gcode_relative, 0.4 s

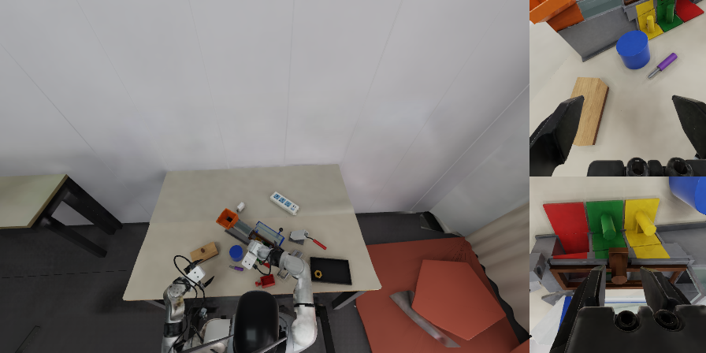R 346 29 93, 36 -3 -93, 49 86 16, 31. L 232 250 132, 69 -44 -57, -69 -64 -34, 82. Camera -47 -39 1093, 65 4 -76, 3 -100 -3

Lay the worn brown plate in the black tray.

T1 G91 G1 X1.0 Y-0.3 Z-2.2 A0.0 B0.0 C0.0 S30.1
